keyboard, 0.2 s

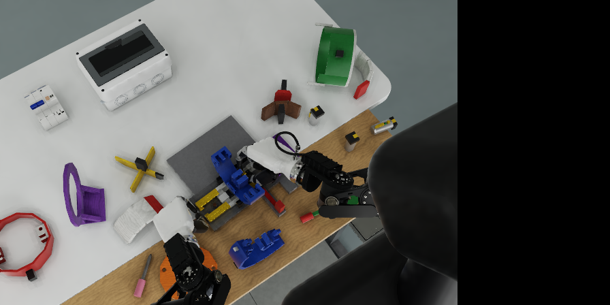R 33 1138 473, -74 52 -42, -63 -31 72, 5, tips -108 121 149, -121 155 165, -106 114 121, -122 112 104, -143 110 95. L -72 1165 390, 54 67 51, -66 -5 75, 1, tips 49 123 185, 51 162 195, 52 125 145, 71 130 131, 93 133 126. Camera 1173, 0 91 42, 100 0 0

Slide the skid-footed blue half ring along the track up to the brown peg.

R> a2 s1 x3 L> d2 w2 z2
